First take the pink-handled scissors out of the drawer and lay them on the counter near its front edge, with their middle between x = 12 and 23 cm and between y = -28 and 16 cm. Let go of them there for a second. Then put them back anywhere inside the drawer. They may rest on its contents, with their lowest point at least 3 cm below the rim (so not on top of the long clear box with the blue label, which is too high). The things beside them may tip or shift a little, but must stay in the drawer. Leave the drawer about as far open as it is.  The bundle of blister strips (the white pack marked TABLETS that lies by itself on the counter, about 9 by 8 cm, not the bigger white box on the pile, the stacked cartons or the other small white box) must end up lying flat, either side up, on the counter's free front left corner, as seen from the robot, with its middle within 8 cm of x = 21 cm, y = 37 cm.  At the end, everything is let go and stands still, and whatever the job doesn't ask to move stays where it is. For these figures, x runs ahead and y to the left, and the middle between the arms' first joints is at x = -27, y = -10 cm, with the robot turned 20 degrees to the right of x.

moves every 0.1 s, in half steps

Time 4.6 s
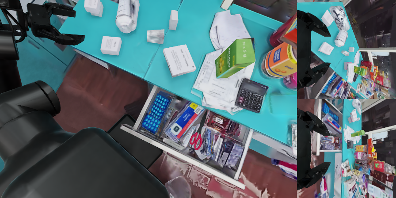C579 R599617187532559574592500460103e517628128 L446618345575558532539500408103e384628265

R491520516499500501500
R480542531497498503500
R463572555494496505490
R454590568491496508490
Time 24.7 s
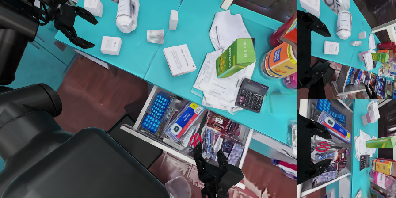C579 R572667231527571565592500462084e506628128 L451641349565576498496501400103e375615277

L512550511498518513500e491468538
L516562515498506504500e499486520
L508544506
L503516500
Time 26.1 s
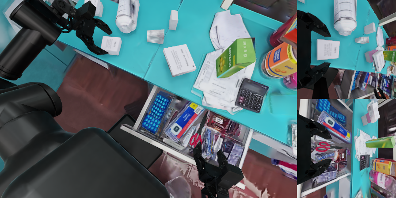C579 R572667231527571565592500462084e506628128 L460662351560579493488500401101e376613283

L504510499500500500460
L501502501500500500460
L500502500500500500460
L499504499499498501460
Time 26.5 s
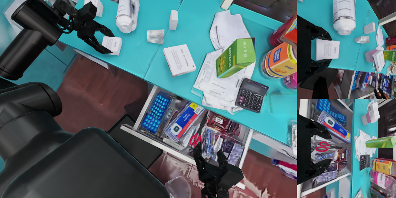C579 R572667231527571565592500462084e506628128 L461662351561579493488500401072e376614283

L497504500499498501460
L499504499500500500460
L499504499
L497504500
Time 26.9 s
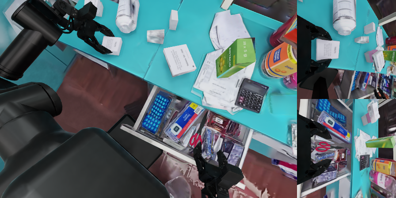C579 R572667231527571565592500462084e506628128 L461662351561579493488500401072e376614283

L497504500
L497504500
L487486498
L476466497
L466444504
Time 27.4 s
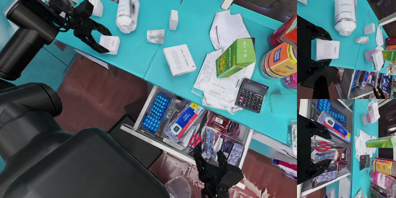C579 R572667231527571565592500462084e506628128 L458660350560579492488499401072e376613283

L461434508
L443436527500500492490
L430440544500500482490
L409466566501484486490
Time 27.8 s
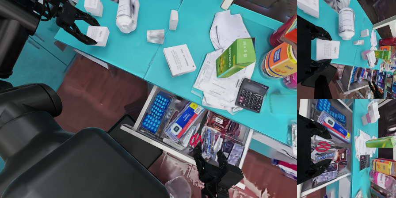C579 R572667231527571565592500462084e506628128 L448648354565576491487499401072e374611282

L405482574502474493490
L413516565501478504490e490478507
L420542558501484513490e488470516
L430552544499494514490
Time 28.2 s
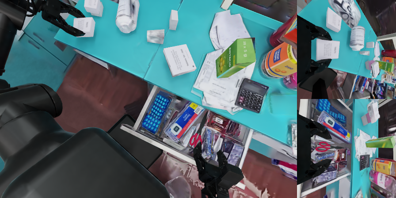C579 R572667231527571565592500462084e506628128 L429651369564577502502500400072e373608283

L437548540498500510490
L459538529
L479528519500498503490
L494522508
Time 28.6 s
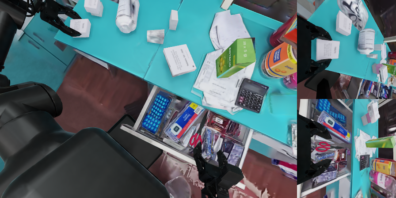C579 R572667231527571565592500462084e506628128 L421660373561580501503499400072e373607287

L498520504
L500512503501502499531e497492503
L501506501500502500531e494490503
L500502500500500503528
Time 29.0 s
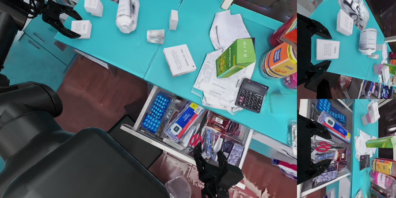C579 R572667231527571565592500462084e506628128 L421662374561579501502500400095e373606288

L500500500500500500513
hold
hold
hold
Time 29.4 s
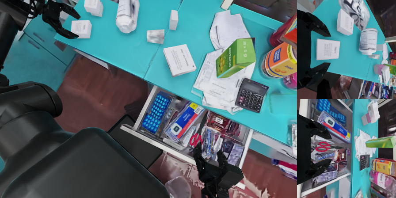C579 R572667231527571565592500462084e506628128 L421662374561580501502500400103e373606287

hold
L494474500
L486448499
L477430502
L472422501
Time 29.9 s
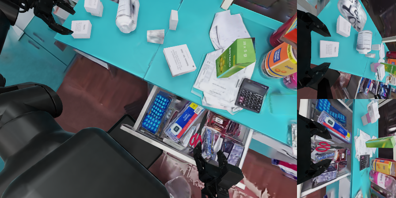C579 R572667231527571565592500462084e506628128 L418652373561579501502499400103e372603287

L463412504503500497500
L456404502502500493500e482458500
L457418503502498493500e482454500
L459438502
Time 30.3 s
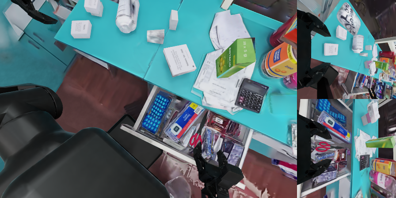C579 R572667231527571565592500462084e506628128 L411636374565576501502500400103e369597287

L479468500
L493490504
L499500501
hold
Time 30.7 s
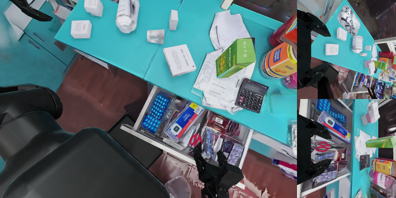C579 R572667231527571565592500462084e506628128 L409632374564577502502500400103e368596287

hold
hold
hold
hold
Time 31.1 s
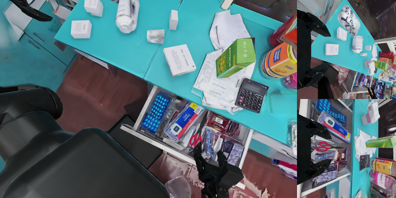C579 R572667231527571565592500462084e506628128 L409632374564577501502500400103e368595287

hold
hold
hold
hold
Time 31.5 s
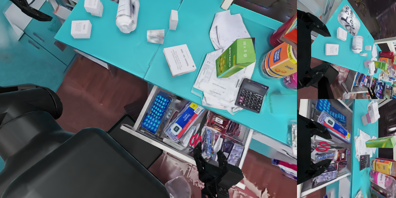C579 R572667231527571565592500462084e506628128 L409632374564577502502500400103e368595287

hold
hold
hold
hold
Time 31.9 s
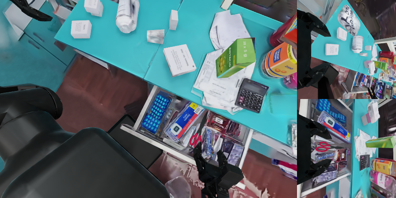C579 R572667231527571565592500462084e506628128 L409632374564577502502500400103e368595287

done
